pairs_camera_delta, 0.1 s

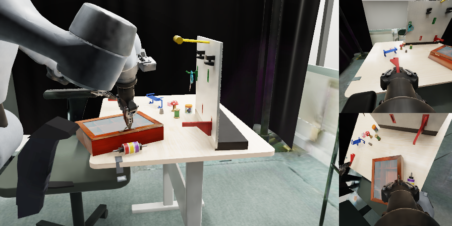R -134 43 977, -3 77 64, 50 56 -66, 8. L -262 -70 1409, 86 48 18, 3 30 -95, 14. Camera 406, 0 -95 -30

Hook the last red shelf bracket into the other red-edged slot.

R: position x=-12 y=+1 z=-6 rotation rx=+0.0 ry=-2.0 rz=-0.6 grip=-8 | L: position x=+3 y=-19 z=-5 rotation rx=+0.1 ry=+0.2 rz=-0.5 grip=-14
